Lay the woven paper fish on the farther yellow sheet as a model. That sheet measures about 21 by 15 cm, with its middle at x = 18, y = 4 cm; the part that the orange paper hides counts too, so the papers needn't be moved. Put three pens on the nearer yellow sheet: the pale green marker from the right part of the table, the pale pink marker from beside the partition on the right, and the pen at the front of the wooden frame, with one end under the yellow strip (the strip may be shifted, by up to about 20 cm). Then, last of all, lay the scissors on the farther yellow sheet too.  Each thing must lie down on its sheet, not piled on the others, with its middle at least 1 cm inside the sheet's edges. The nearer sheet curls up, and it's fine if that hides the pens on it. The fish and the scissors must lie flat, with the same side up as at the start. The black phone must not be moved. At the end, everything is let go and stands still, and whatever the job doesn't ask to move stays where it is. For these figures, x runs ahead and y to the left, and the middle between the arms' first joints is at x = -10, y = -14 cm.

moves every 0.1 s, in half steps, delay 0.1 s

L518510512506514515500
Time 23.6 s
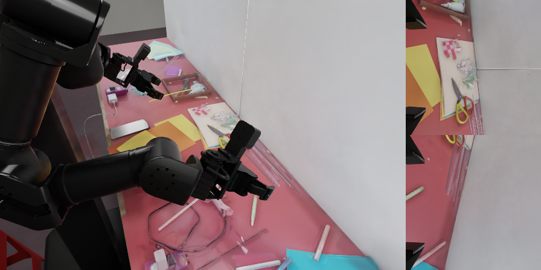C538 R534631372565559548561498420108e414587335 L459633492578560517520501402107e340570462

L533522523512526532500
L557512537520534536500
L563514535519540541500e615566666
L568514538521542542500e643546676
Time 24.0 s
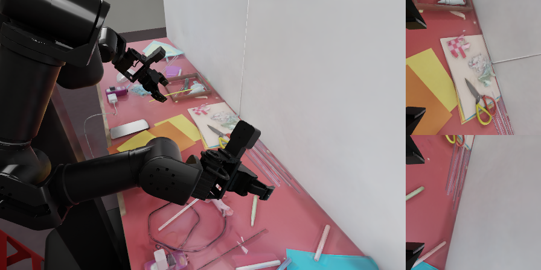C538 R534631372565559548561498420108e414587335 L464640496562578508499511401107e351579480

L564518541524542543500
L565522537522542544500
L564526541520542544500
L568532548522542546500
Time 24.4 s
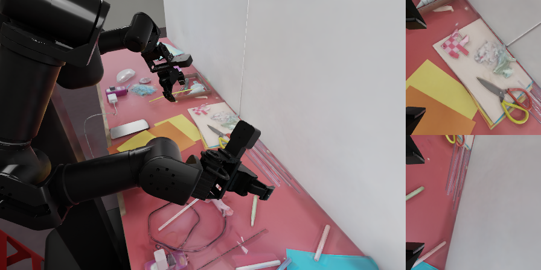C538 R534631372565559548561498420108e414587335 L475646503535594505464518408107e383581510

L570536554524542545500
L563536554525542547500
L558536557527542547500
L551536553526542545500
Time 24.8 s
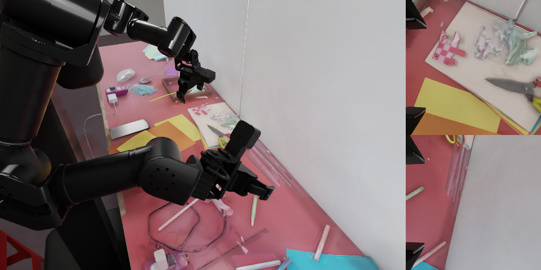C538 R534631372565559548561498420108e414587335 L486655510503599511434510426107e418569523

L540538552527540547500
L530548550518524528500
L523556548510508508500
L501552537
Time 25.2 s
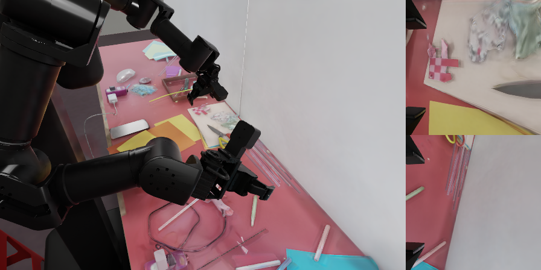C538 R534631372565559548561498420108e414587335 L494664518483595525417500444107e441562515

L489546515
L493524506
L496508501
hold
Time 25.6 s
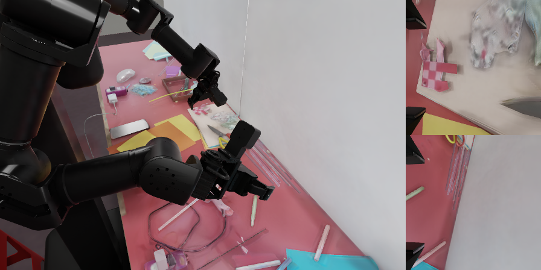C538 R534631372565559548561498420108e414587335 L493671521482595526418500443107e442566511

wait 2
L501506504
L502510506
L500512506500502500500
L502512506
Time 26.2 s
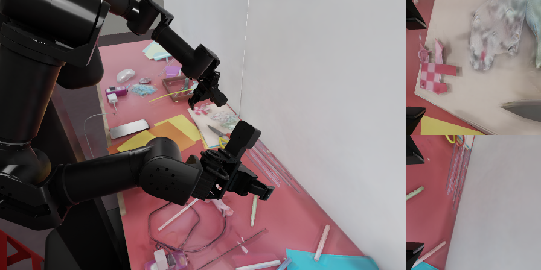C538 R534631372565559548561498420108e414587335 L494672522483595526417500444107e442566511

L500512506
L500512506500502500500
L497512505
L497512505
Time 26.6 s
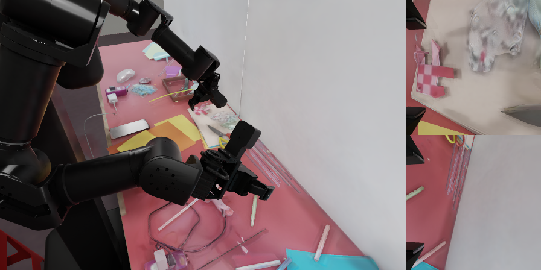C538 R534631372565559548561498420108e414587335 L494675523483595526417500445107e442567510

L497512503
L499512502
L497512503
L497512503
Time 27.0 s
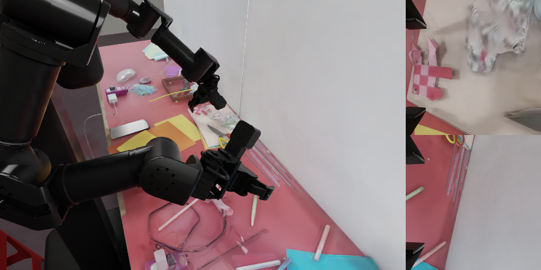C538 R534631372565559548561498420108e414587335 L494677524483595526416500445107e442569508

L497510503
L500508500
L500506500
L500504500
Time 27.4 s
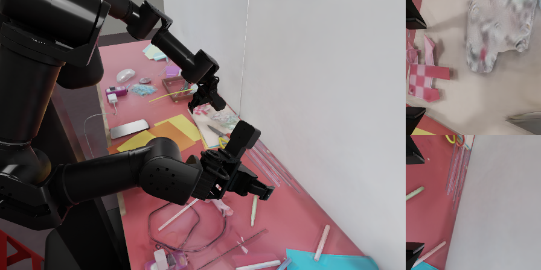C538 R534631372565559548561498420108e414587335 L493679524483595526417500445107e442569507

L498504501
L500506500
L500506500
L500506500
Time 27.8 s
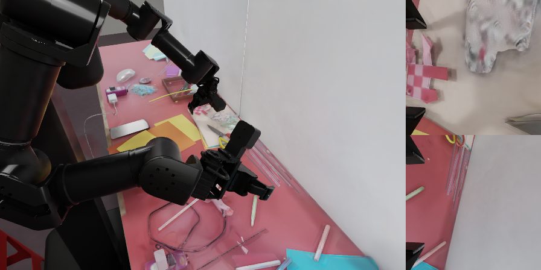C538 R534631372565559548561498420108e414587335 L493680524483595526417500445108e443570506

L500500500
hold
hold
hold
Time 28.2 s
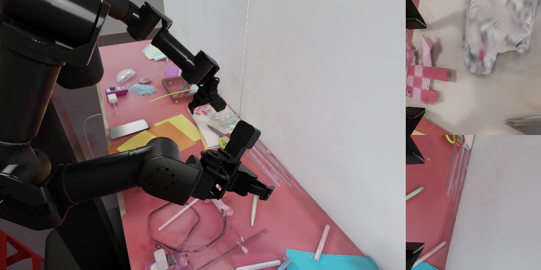C538 R534631372565559548561498420108e414587335 L493680525483595526417500445108e443570506

L500498500500500500493
L501494498500500500493
L501492498500500500488
L502492499500500500490
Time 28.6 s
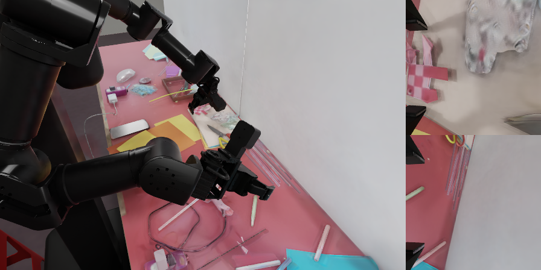C538 R534631372565559548561498420108e414587335 L493679524483595526417500445104e443570506

L502494499500500500475
L500498500500500500478
L498490501500500500482
L498480501500502500484
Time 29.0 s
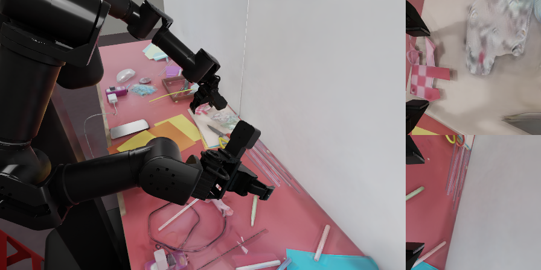C538 R534631372565559548561498420108e414587335 L494677524483595526417500444093e442568509

L501452502500500500485
L505430503500500500485
L507452502
L506484500
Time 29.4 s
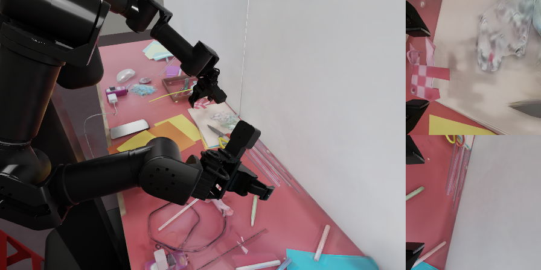C538 R534631372565559548561498420108e414587335 L493668524482595525417500444093e441565514

hold
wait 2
L491490480502508499490
L481480457502514499490
L469482419498528501490
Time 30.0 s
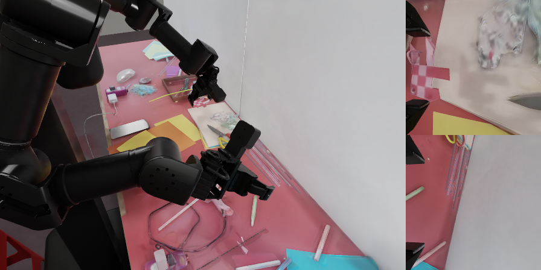C538 R534631372565559548561498420108e414587335 L492666522484595527415500447093e440563516

L459484399498540501490
L448490379498544501490
L445494376500544500490
L445504374500548500490
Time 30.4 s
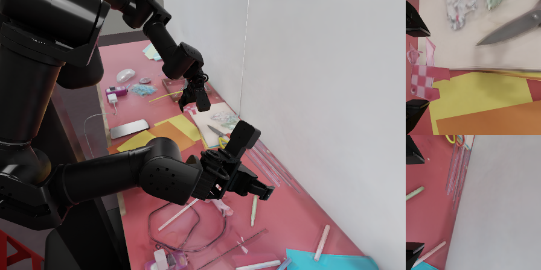C538 R534631372565559548561498420108e414587335 L484663501491595531404501471092e438563518

L445510374499554502490
L450520395499552502490
L461526415500548500490
L471540443501528502490
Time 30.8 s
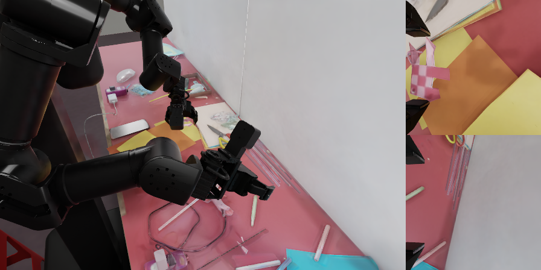C538 R534631372565559548561498420108e414587335 L474666478503595531400501507092e442566512

L479548460501510502490
L490544484
L494536493
L500524500e482520494
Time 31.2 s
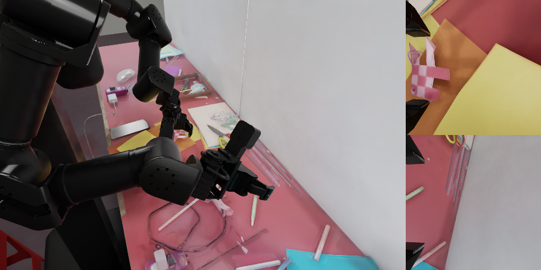C538 R534631372565559548561498420108e414587335 L470674471505595531401500515092e442571506

L499518498e484518496
L496512501500498500514
L501504502500498500512
L502500499500500500510
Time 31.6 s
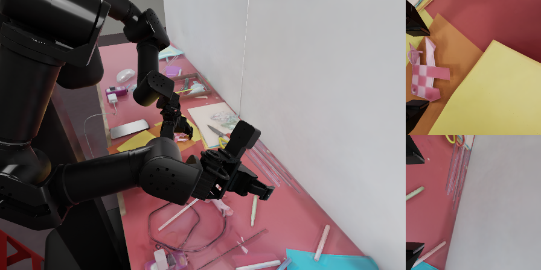C538 R534631372565559548561498420108e414587335 L470677471505595531401500515102e440573505

hold
hold
hold
hold
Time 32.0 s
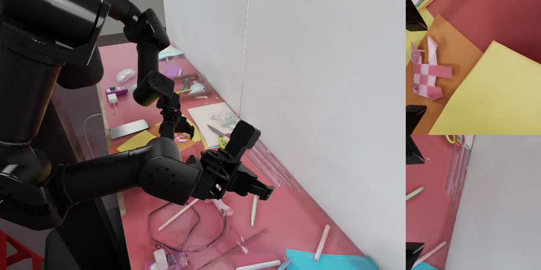C538 R534631372565559548561498420108e414587335 L470677471505595531401500515104e440573505

hold
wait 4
R501512502491490506460 L501476502
R502524506481482513460 L501450502
R504528509475476515460 L500422515498498499500
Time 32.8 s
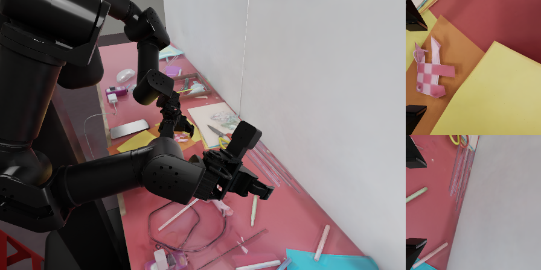C538 R534633372561564548564497423091e417587332 L470674471504595532401500515104e440572506

R504530514475472517460e582484433 L497408530498496499500
R505532511475472517460e591480437 L497424544485466491500
R504532509473472517469 L496448549471440483500
R503532512474472519484 L487466561464428482500
